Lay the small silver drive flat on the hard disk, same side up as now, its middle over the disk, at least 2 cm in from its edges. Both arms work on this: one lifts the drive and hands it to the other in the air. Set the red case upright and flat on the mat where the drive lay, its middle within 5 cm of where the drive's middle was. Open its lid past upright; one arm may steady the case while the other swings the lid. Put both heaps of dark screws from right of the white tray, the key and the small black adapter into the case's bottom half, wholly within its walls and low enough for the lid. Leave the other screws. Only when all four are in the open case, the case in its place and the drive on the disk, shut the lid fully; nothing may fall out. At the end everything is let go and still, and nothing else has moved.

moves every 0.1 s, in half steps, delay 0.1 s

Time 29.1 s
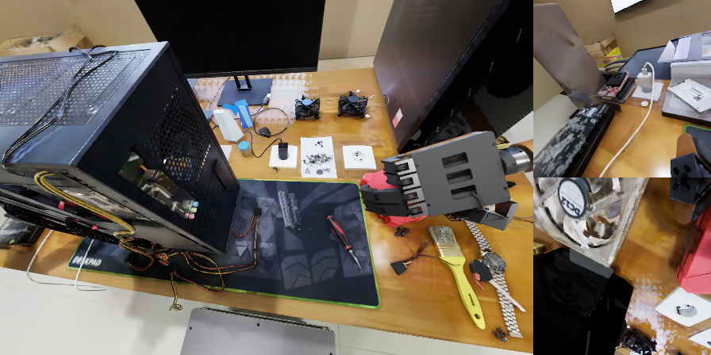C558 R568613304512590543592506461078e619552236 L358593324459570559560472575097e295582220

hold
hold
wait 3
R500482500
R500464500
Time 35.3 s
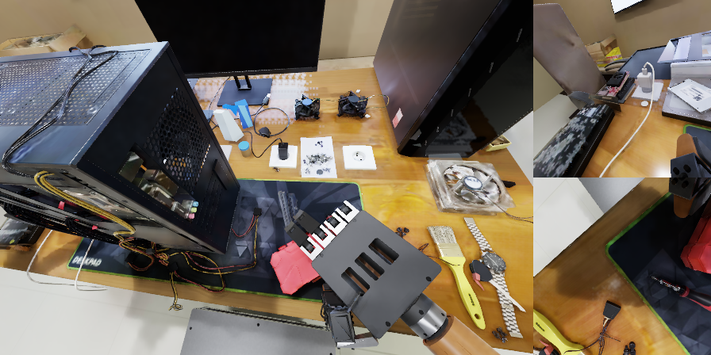C558 R516612265500600500506500400099e626575200 L358593324459570559560472575097e295582220

R493500507500500500490
R497500504500500500491
R498500502500500500488
R498498500500500500488
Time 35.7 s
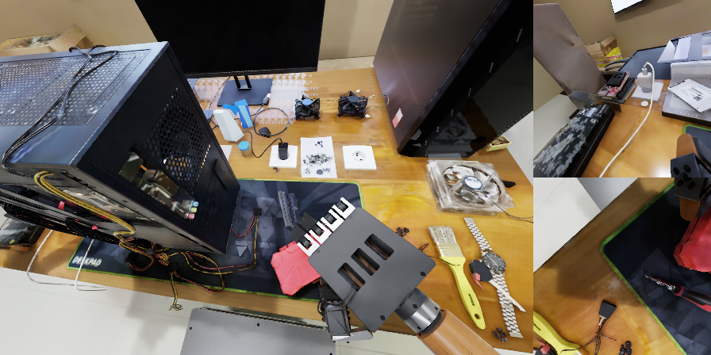C558 R515612266500600500506500400082e625575200 L358593324459570559560472575097e295582220

hold
hold
hold
hold
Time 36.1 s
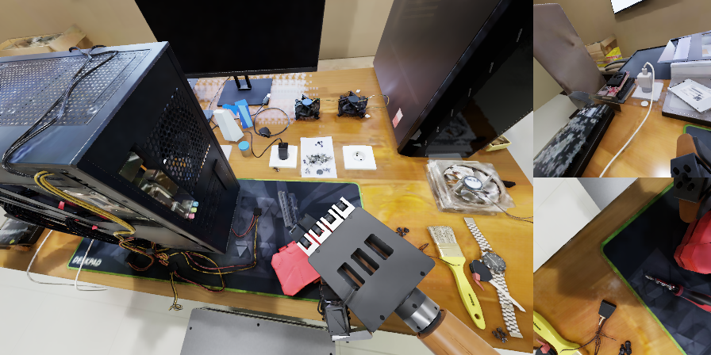C558 R514611266500600500506500400078e624575203 L358593324459570559560472575097e295582220

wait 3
R500494502491500495500
R498488504481500490500
R493480505472500487500e470490566
R491476507468500484500e460478587
R487472508466498486500
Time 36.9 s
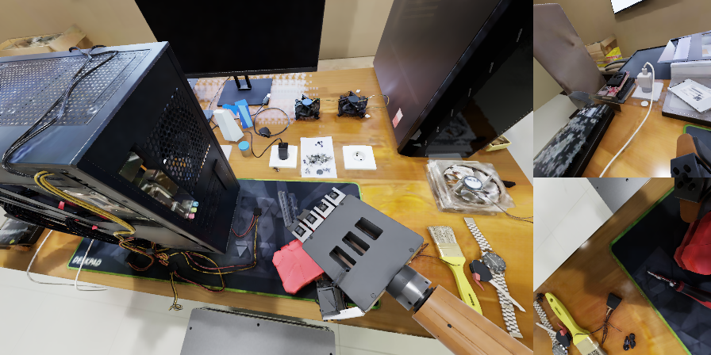C558 R515609267512597479504478402078e618571214 L358593324459570559560472575097e295582220

R489474511468498486500
R490474515470500485500
R488474518470500483500
R488476520470500483500e435456564
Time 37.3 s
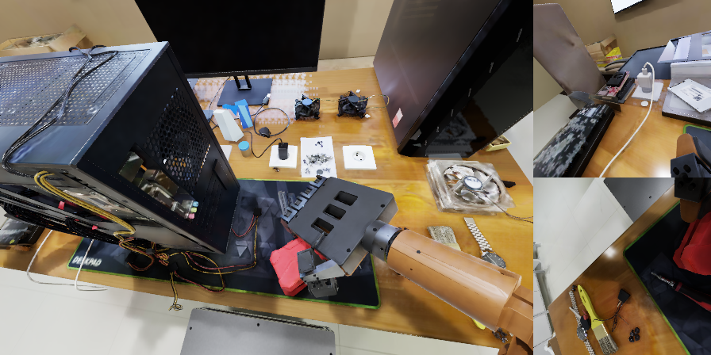C558 R513605269524586455501453412078e608562233 L358593324459570559560472575097e295582220

R488478522470500483500e430464553
R488484514472500487500
R490486513479502490500
R495492509491502495519
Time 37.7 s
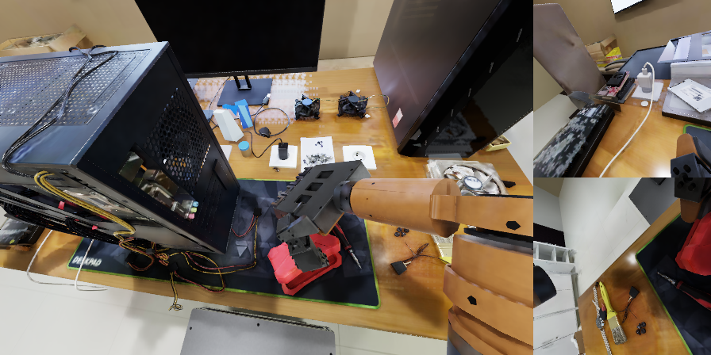C558 R511602272532572438494436423078e597555243 L358593324459570559560472575097e295582220

R498494504500500500519e483518492
R500494502502498502517e490528485
R496494500503500506510
R500494500515498510506
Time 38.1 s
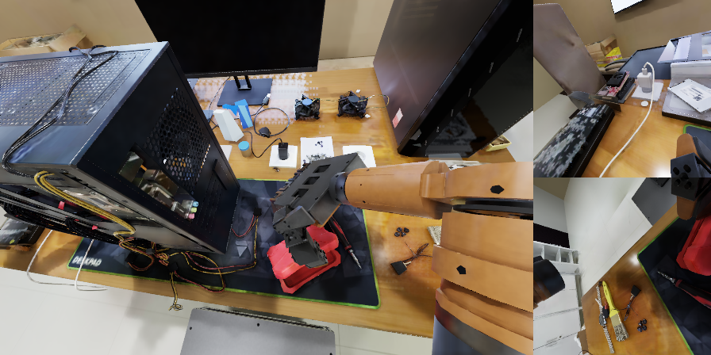C558 R511600273532573440496438422108e596558241 L358593324459570559560472575097e295582220

R502496498526496515500
R505500491533494520500e550564434
R507502487539494524500e560576408
R506510483539494526506
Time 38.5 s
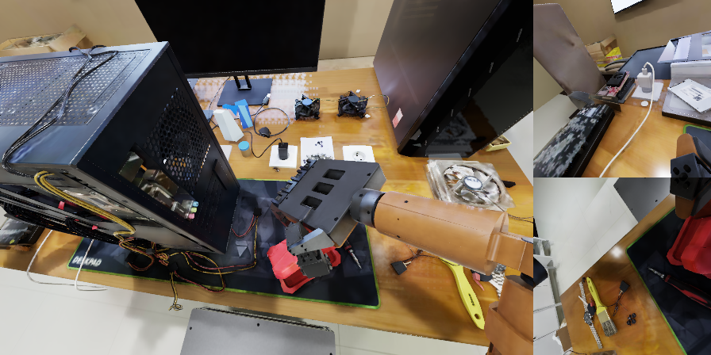C558 R511598273520591463507461408111e605568228 L358593324459570559560472575097e295582220

R510520481539492524506
R507526489537494522496
R502530498533496520494
R491502513515498510476
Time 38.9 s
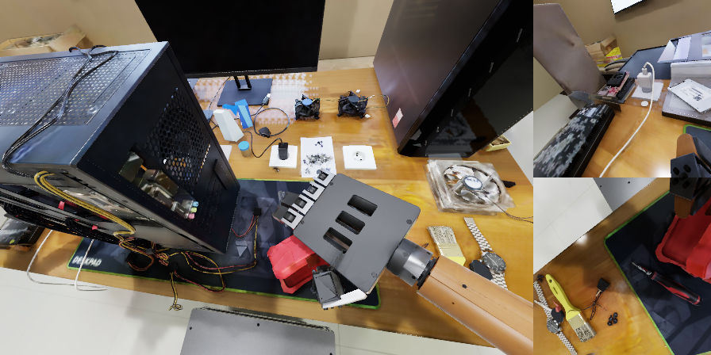C558 R511602272503600494517494402111e614578208 L358593324459570559560472575097e295582220

R485472526498502500477
R475460541502500500479
R473468546502500500480
R472480550500500500487
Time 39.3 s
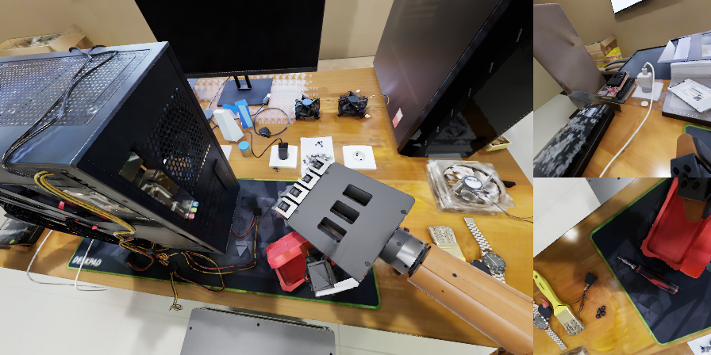C558 R506596279503600493516493402067e611578210 L358593324459570559560472575097e295582220

R470490554500500500487
R474498549
R479502541
R489502524
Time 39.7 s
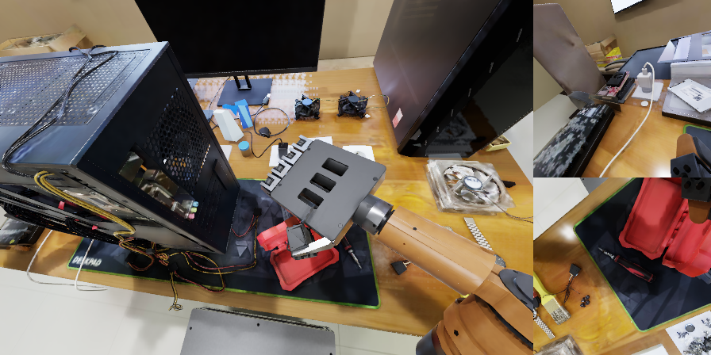C558 R501595289504600493516493402055e606576218 L358593324459570559560472575097e295582220

R497500504
hold
hold
hold
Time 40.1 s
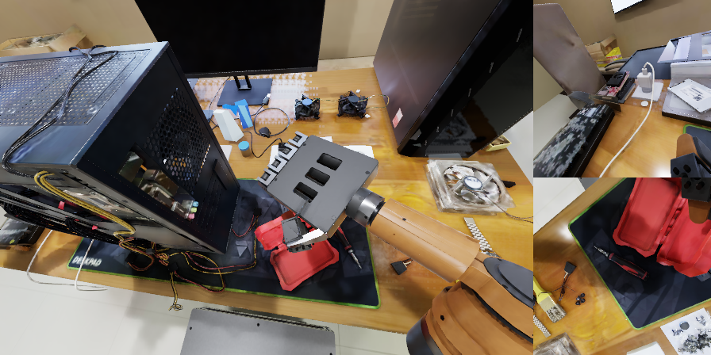C558 R500595290503600493516493402055e606575220 L358593324459570559560472575097e295582220

R502476500
R502454502
R547470506504500502506
R592494507506502503506
R615518504504506503513
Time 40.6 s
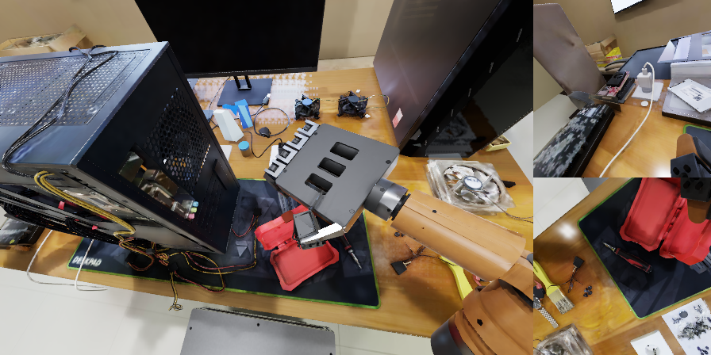C558 R510589291502600496516496401061e614573217 L358593324459570559560472575097e295582220

R623530501504506503511
R626536491504504502515
R627534481504504500512e583480403
R625530467502504498516e574472398
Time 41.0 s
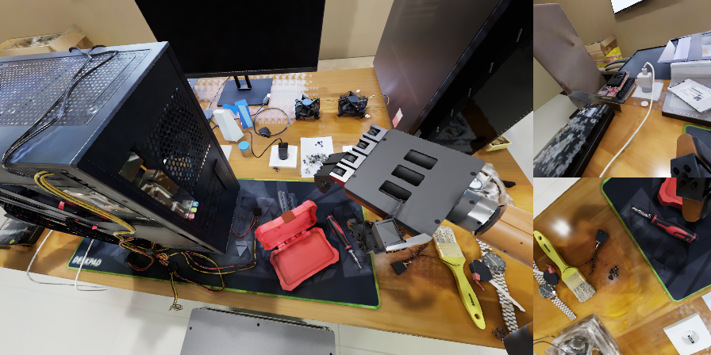C558 R536595289499600500513500401085e631571198 L358593324459570559560472575097e295582220

R624530457502502496511
R615524450500500498514
R614522446500500498511
R614516440500500496511
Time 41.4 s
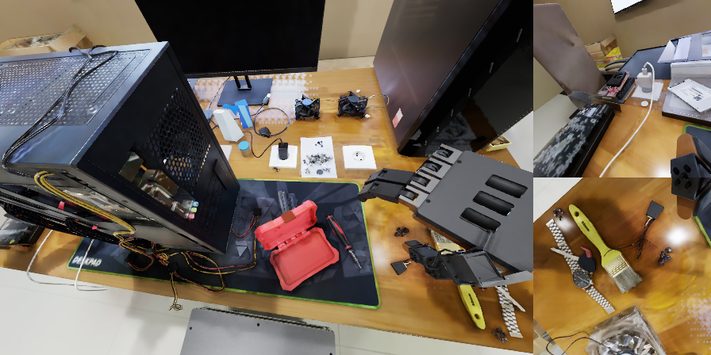C558 R561600278501600501514501401109e643563175 L358593324459570559560472575097e295582220

R613514434499500494507
R611510430497500494500
R611508430495502495500e511444410
R605506433497500494500e502450419
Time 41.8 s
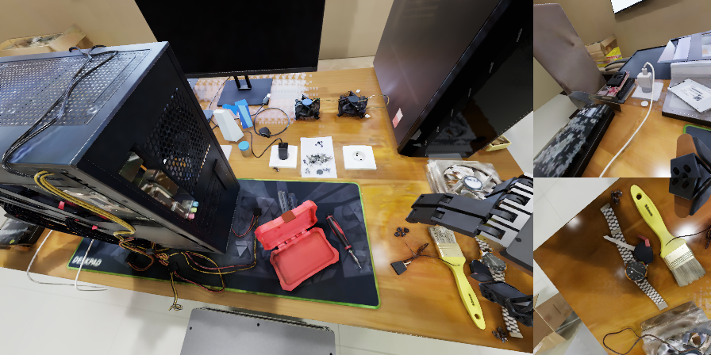C558 R584601264504600500514499401116e649552156 L358593324459570559560472575097e295582220

R595504438497500492500
R561512458497502494500
R530522480
R513512490
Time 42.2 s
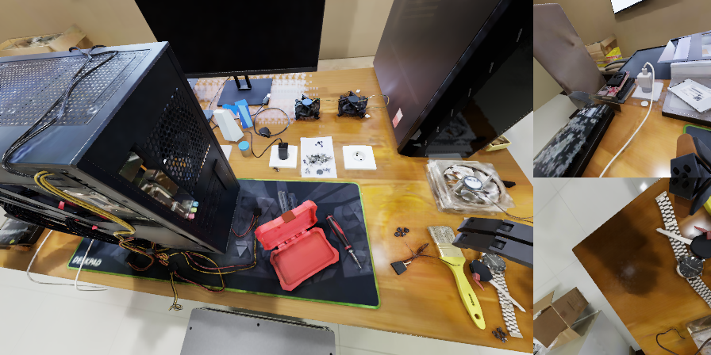C558 R598604254508600499514498401116e649545145 L358593324459570559560472575097e295582220

R504502500
hold
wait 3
R498506504505508491487
R499512510510516483487
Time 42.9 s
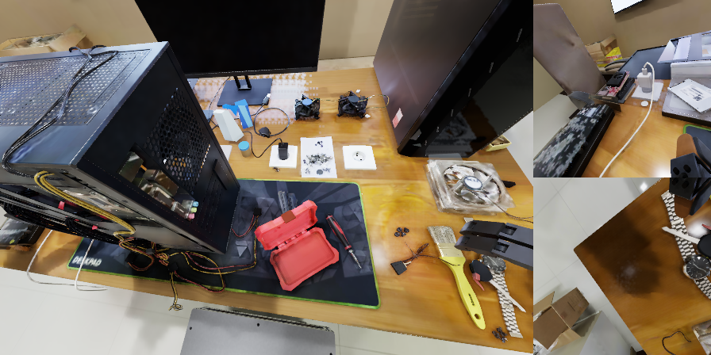C558 R599605255512599501511499401103e645547142 L358593324459570559560472575097e295582220

R498516514515522478481
R496520519519526474481
R494520517519526476482
R494520517517524476483e383578464
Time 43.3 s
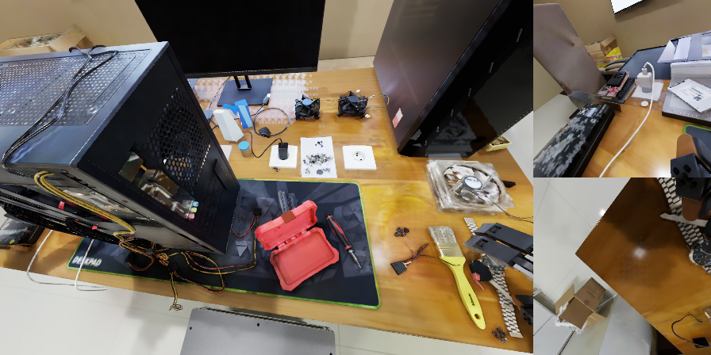C558 R600609259533594510494512401067e631558135 L358593324459570559560472575097e295582220

R495524511510516485500e403562479
R499526506507510493500
R498524502504504498495
R498522500500502502495
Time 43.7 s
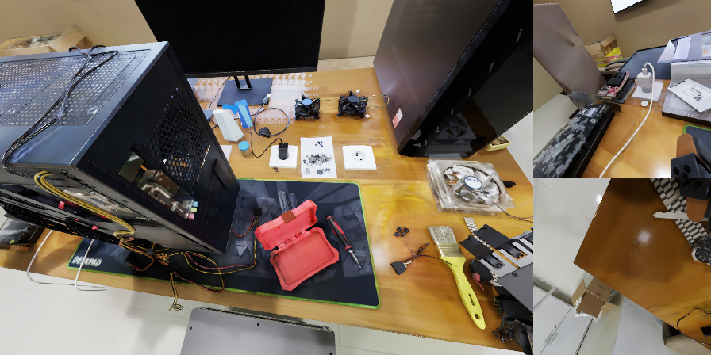C558 R599615260541590512487519403063e615568131 L358593324459570559560472575097e295582220

R500514502500500500495
R500506502
R500502502500500500494
R498502504500500500495e484512504
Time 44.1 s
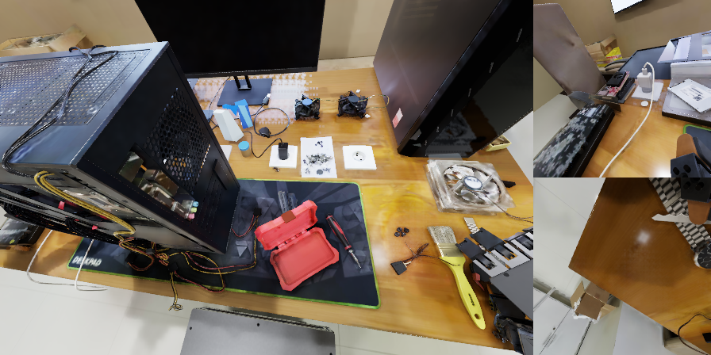C558 R599616261541590512487519403053e613570131 L358593324459570559560472575097e295582220

R497502504500500500494e482514504
R500502504500502500495
R498502502500500500491
R500500500500500500493
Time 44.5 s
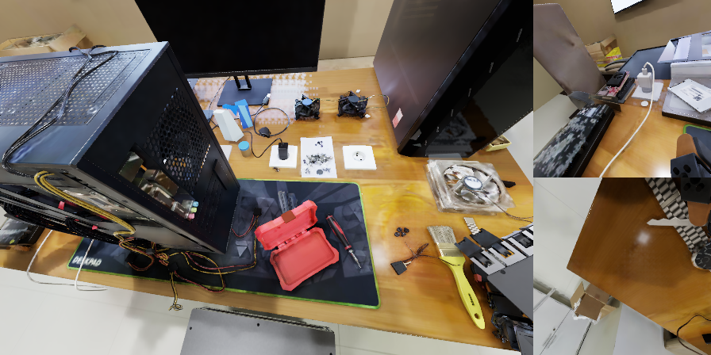C558 R598617261541590512487519403042e611571132 L358593324459570559560472575097e295582220

hold
R500500500
hold
hold
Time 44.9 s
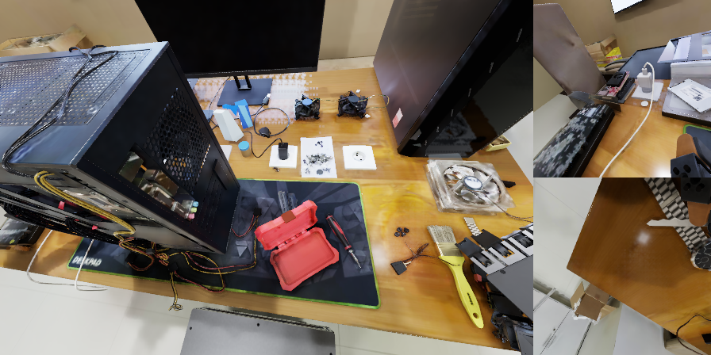C558 R598617261541591512487519403040e612571132 L358593324459570559560472575097e295582220

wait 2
R498480498
R496462498
R494456501
R494454501
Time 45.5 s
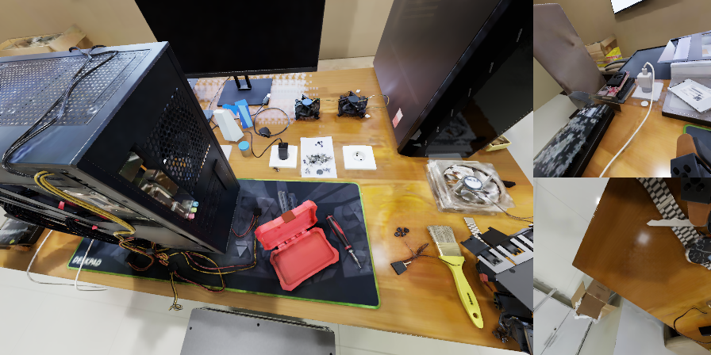C558 R597610261540591512486519403040e616568132 L358593324459570559560472575097e295582220

R498472498
R500494498
hold
hold
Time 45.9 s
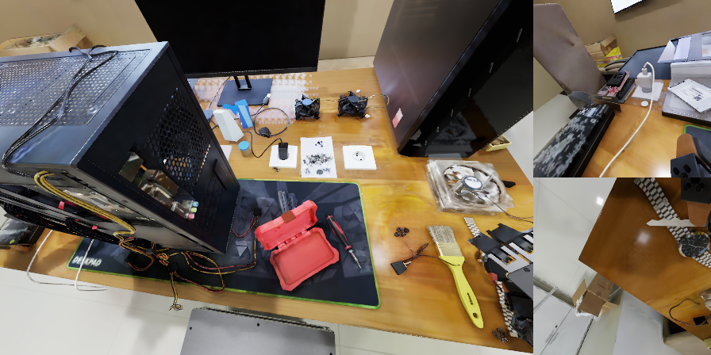C558 R597607261540591512487519403040e623565133 L358593324459570559560472575097e295582220

R491488505500494500500
R479478509500488500500
R448494520502468500500
R419512530504450502500
R411512529504446502500
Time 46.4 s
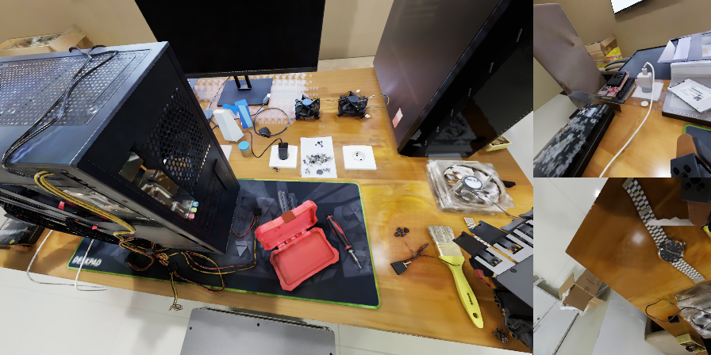C558 R585606265535591522510520403040e630566143 L358593324459570559560472575097e295582220

R408508525504446502500
R408502521504446502500
R409498517504446502500
R407496513504444500500
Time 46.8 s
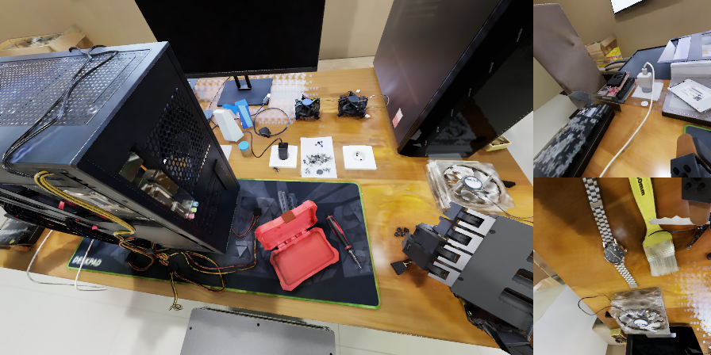C558 R564607269521591537549523416040e636570164 L358593324459570559560472575097e295582220

R408492509504446500500
R408488507506446499500e481516623
R408490505504446500500e467512627
R408486505504446498500
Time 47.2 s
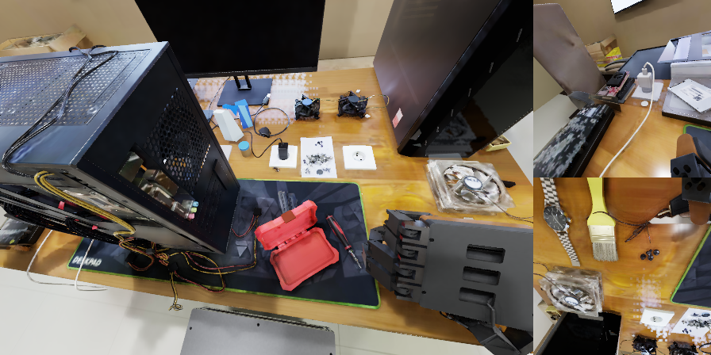C558 R544606269504590544580524445040e633572191 L358593324459570559560472575097e295582220

R406484503505446495500
R405488499505446495500
R403490498503446494500
R397494498505446489500
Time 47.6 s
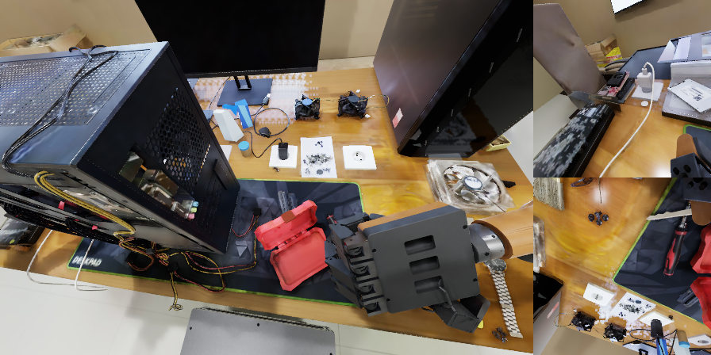C558 R523604268488589545596521483039e617570219 L358593324459570559560472575097e295582220

R395502498507448487500
R405512499505456487500
R417520500505466489500
R450528500503480494500
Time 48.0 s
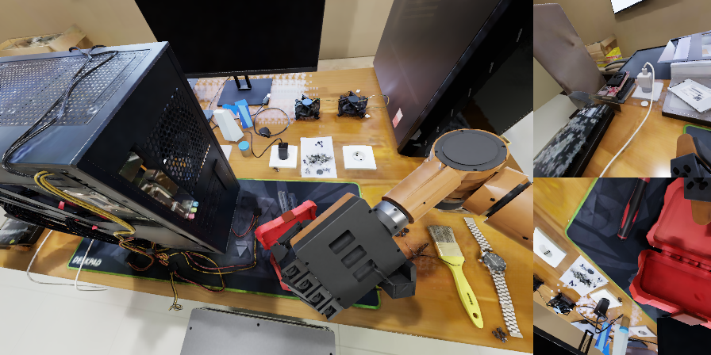C558 R503607268481588543598513517039e595563238 L358593324459570559560472575097e295582220

R480532498502492496500
R494526499
R498518500
R500508502500500500514
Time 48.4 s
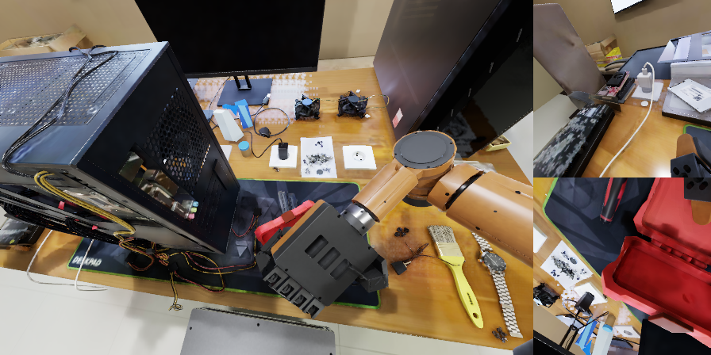C558 R501612268481588543597511521039e586560241 L358593324459570559560472575097e295582220

R502500502500500500514
R502500504500500500512
R502500504500500500507
hold
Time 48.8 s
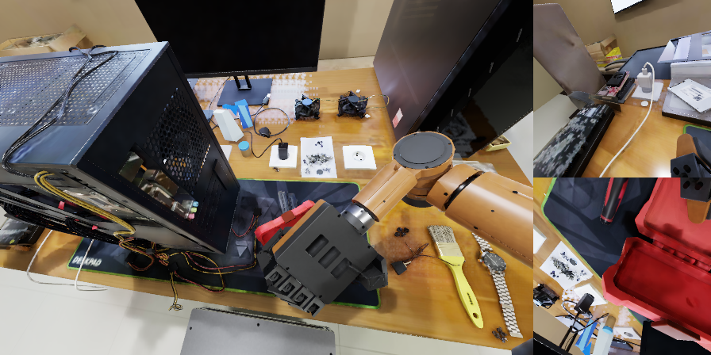C558 R501612268481588543597511521062e586560241 L358593324459570559560472575097e295582220

hold
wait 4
R502478500500502500500
R504456500498504502500
R525456493491522509500
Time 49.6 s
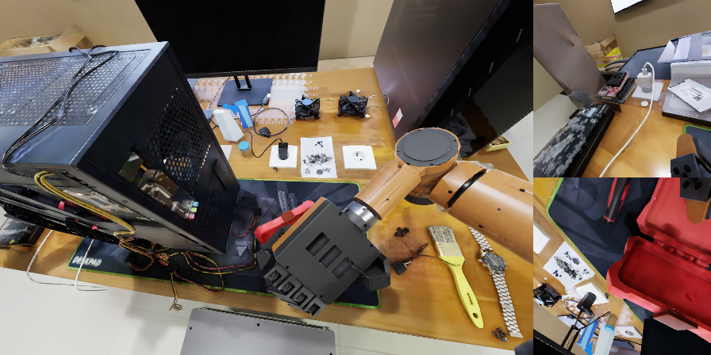C558 R502607268481589543597511519061e591562238 L358593324459570559560472575097e295582220

R545466487482538514500
R555480487480548517500
R555488491478554515500
R552492496477554511500
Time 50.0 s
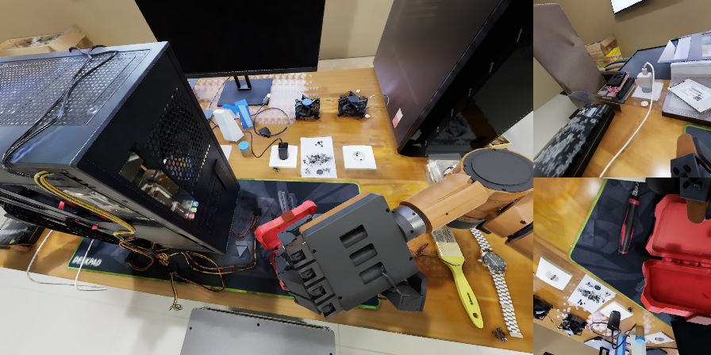C558 R512602266485593534596522481061e609571224 L358593324459570559560472575097e295582220

R544494501479554509500
R539494503481556506500
R535492504480556504500
R531492506482556504495
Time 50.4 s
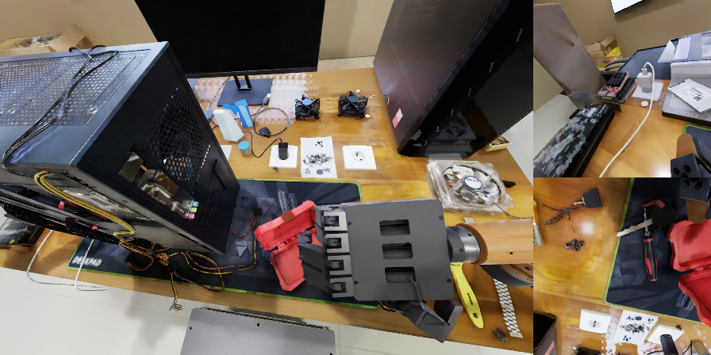C558 R520600268493597524577520439061e622577203 L358593324459570559560472575097e295582220

R527494507482554504495
R525498505484552502500
R521500504488550499500
R516502498494542501500
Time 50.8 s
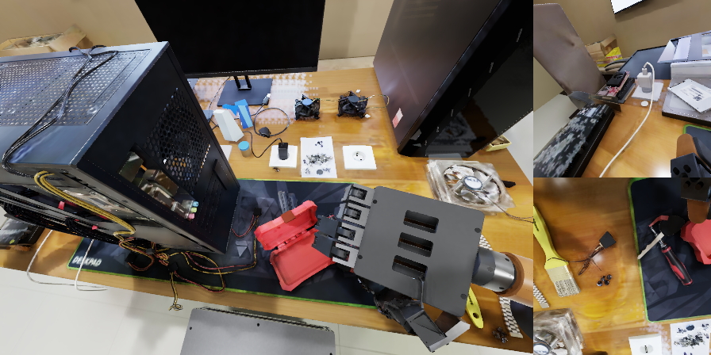C558 R526599270499599513544512411056e628577188 L358593324459570559560472575097e295582220

R511504493498532500500e514492468
R509506491498532500500
R511508489502530498500
R513512472504538498500
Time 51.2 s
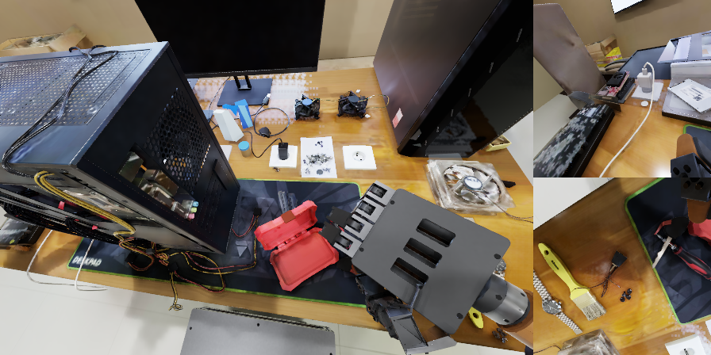C558 R529600269503599513519512403056e630576181 L358593324459570559560472575097e295582220

R515516460506546497500
R508518463504532500500
R503518473502518502500
R505512489502510500500
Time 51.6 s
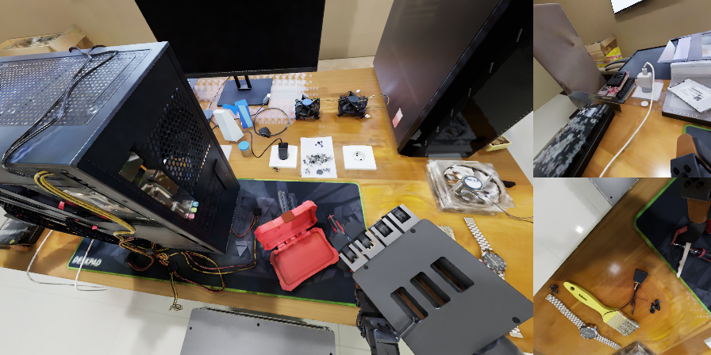C558 R532603263508598516494516401056e627577174 L358593324459570559560472575097e295582220

R500504496
hold
hold
hold
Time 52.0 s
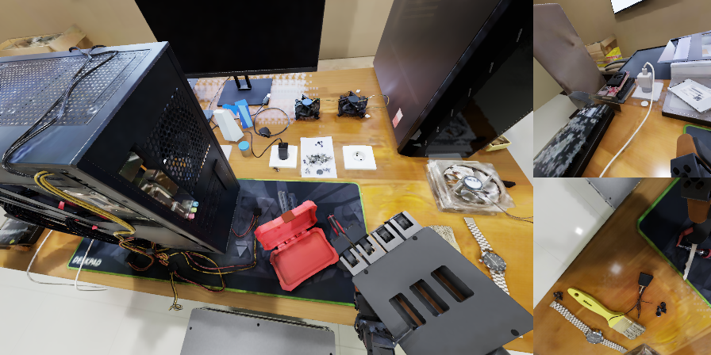C558 R532604262508598516493516402056e625579172 L358593324459570559560472575097e295582220

R515504504493506493505
R531508506486510484505
R537510506480516480510
R545512509477520477509
R531518506482514484507
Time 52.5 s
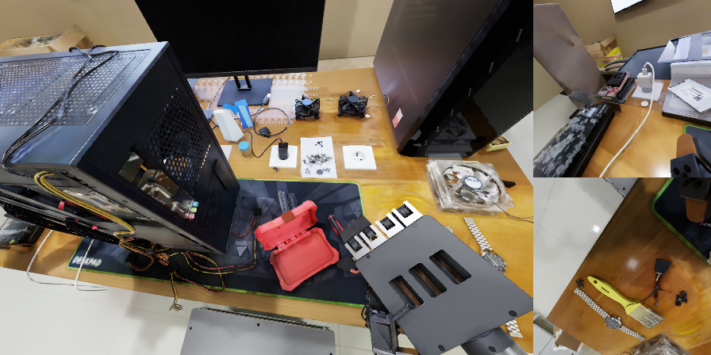C558 R542607264528596501484505401071e619582173 L358593324459570559560472575097e295582220

R521526504485512492500e480510535
R513526505493506493500e508500533
R500524502
R501516490500504498500
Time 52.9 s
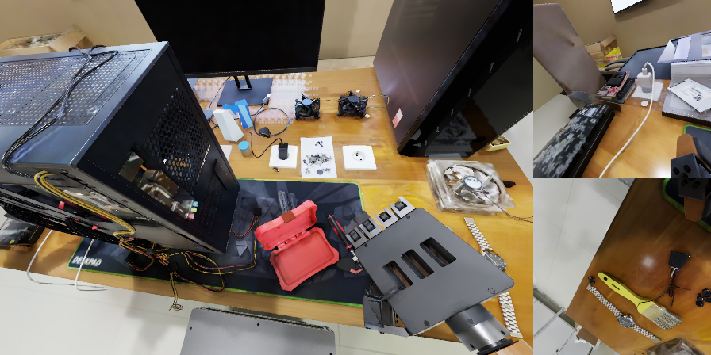C558 R544612265531595493479500402076e612585175 L358593324459570559560472575097e295582220

R504506479500508498500
R499502476500510500500
R499500474500512500500
R497500474500512502500
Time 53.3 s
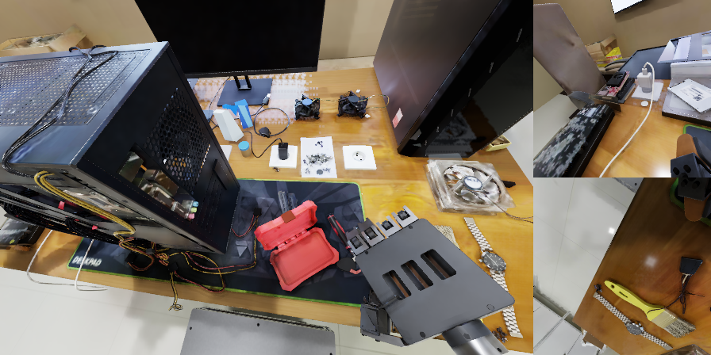C558 R545613260532594491471500404076e609586170 L358593324459570559560472575097e295582220

R497502474500512502500
R499502476500514500500
R497502474498514500500
R495500474498514500500
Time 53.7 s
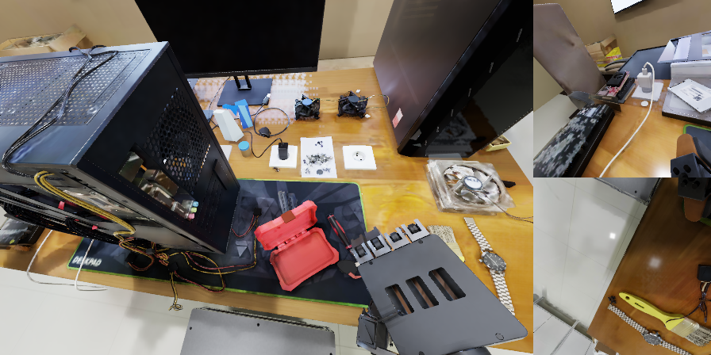C558 R544613255530595487461500408076e603586165 L358593324459570559560472575097e295582220

R493500475500514500500
R491500477500512500500
R491502479500512500500
R493482493500508502500
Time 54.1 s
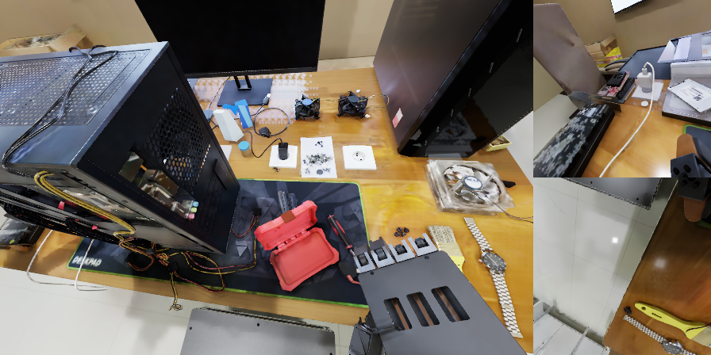C558 R543613250528595484452500413075e597587162 L358593324459570559560472575097e295582220

R497464504e485508524
R474470517507504521483e504506530
R451480528515508539483
R449488530515508541482
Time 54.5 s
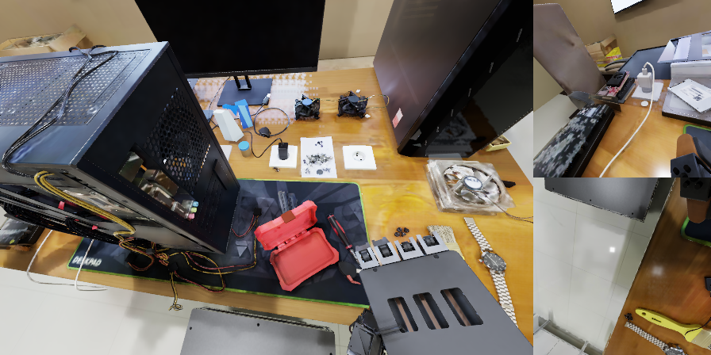C558 R537607253512599488448496415058e595588164 L358593324459570559560472575097e295582220

R447494530515508541482
R459496525512508533490
R468496520509506525490e511502525
R485498510504502514500e509502521
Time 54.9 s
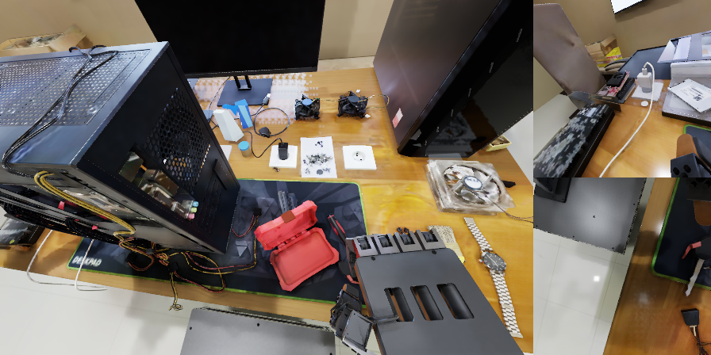C558 R527605258483599497445488417030e597588166 L358593324459570559560472575097e295582220

hold
hold
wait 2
R504510503501504490500
R507518505500506480500
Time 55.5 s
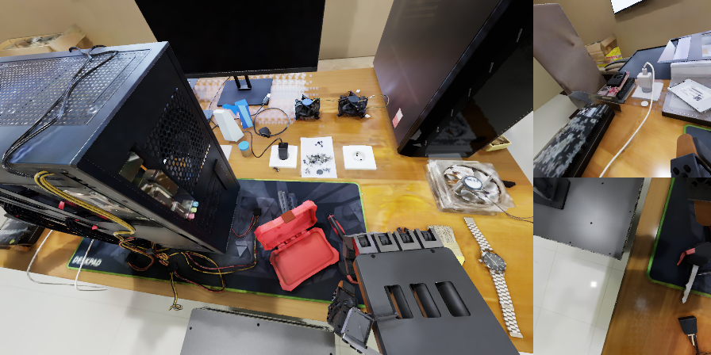C558 R527606259486599498444491418031e596588168 L358593324459570559560472575097e295582220

R507524507497508474500
R509528507496508470500
R503526506497506478500e475506541
R500524504498504486500e491504543
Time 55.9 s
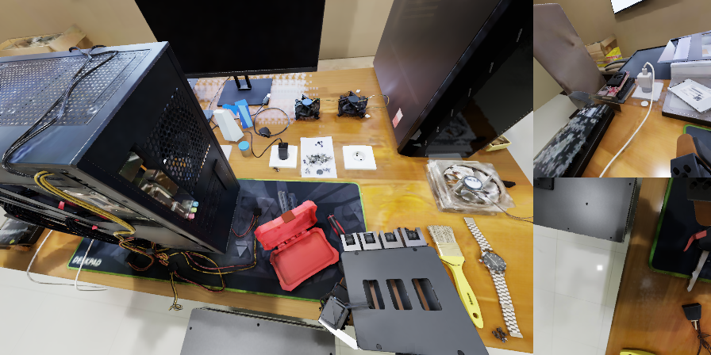C558 R529613260505600495438500421031e590590171 L358593324459570559560472575097e295582220

R500516504501500492500
R500514502
R500508500
Re504500514
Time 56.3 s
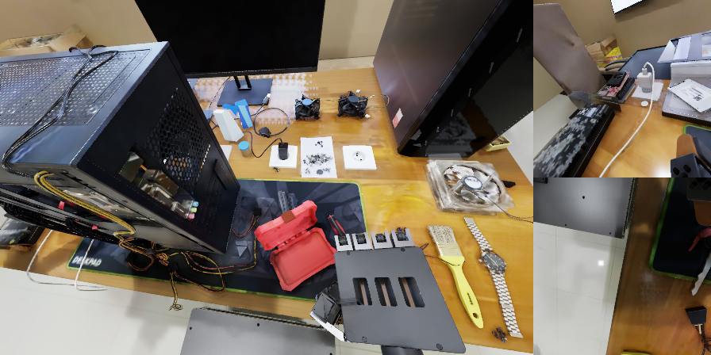C558 R529615261509599496438502421031e590590176 L358593324459570559560472575097e295582220

R497502488500494500500e518498512
R494500481500488500500
R495500476500488500500
R495500474500486500500
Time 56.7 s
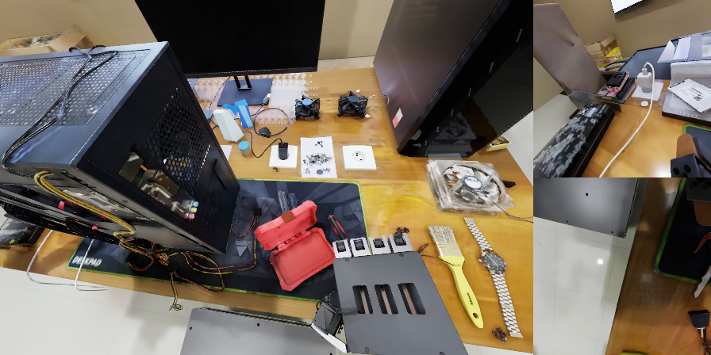C558 R528615257509600496444502417031e594589176 L358593324459570559560472575097e295582220

R495502472500486500500
R495502474500486500500
R495500474500486498500e530494500
R495500476500488498500
